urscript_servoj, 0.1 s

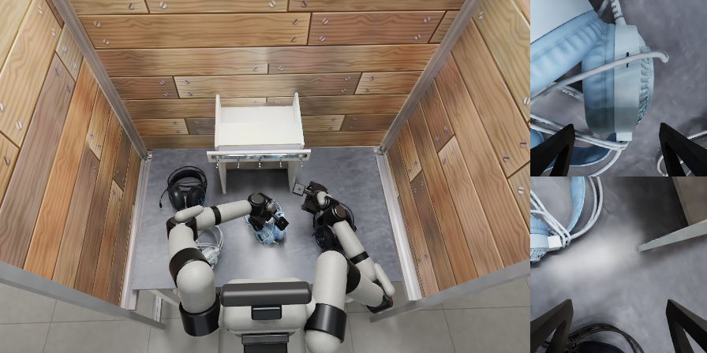R joints 8 46 -6 -131 -23 37 -60, 468 -184 171, 40 37 -84, 90 -34 28, 74. L joints -49 16 -79 -84 -27 25 -78, 381 2 106, -19 11 -98, -78 59 21, 68. Camera -105 16 1394, 48 -2 -88, -2 -100 2
servoj([0.1368, 0.8040, -0.0984, -2.2818, -0.4051, 0.6436, -1.0531]) # right
rq_move(46) # right
servoj([-0.8579, 0.2796, -1.3720, -1.4618, -0.4668, 0.4384, -1.3561]) # left
rq_move(61) # left

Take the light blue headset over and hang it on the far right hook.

rq_move(47) # right
servoj([-0.8299, 0.2673, -1.3822, -1.4315, -0.4834, 0.4308, -1.3376]) # left
rq_move(58) # left
